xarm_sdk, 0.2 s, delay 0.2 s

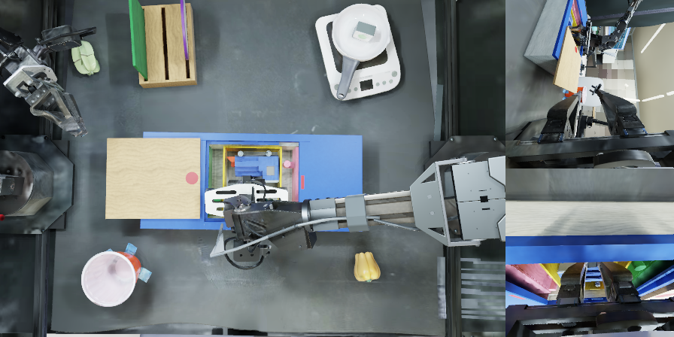R 2 4 36, 26 0 -97, -1 100 0, 16. L 89 288 183, -68 -71 -20, -15 -14 98, 30. Camera -17 -1 848, 6 -1 -100, 0 -100 1
right.set_servo_cartesian([2.0, 4.1, 36.2, -179.9, 15.0, -179.4])
right.set_gripper_position(226)
left.set_servo_cartesian([89.3, 287.8, 182.8, 101.6, -0.7, -43.8])
left.set_gripper_position(427)

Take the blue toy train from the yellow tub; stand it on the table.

right.set_servo_cartesian([3.7, 3.9, 93.9, -179.7, 15.0, -179.9])
right.set_gripper_position(0)
left.set_servo_cartesian([89.3, 287.9, 182.6, 101.6, -0.6, -43.9])
left.set_gripper_position(421)
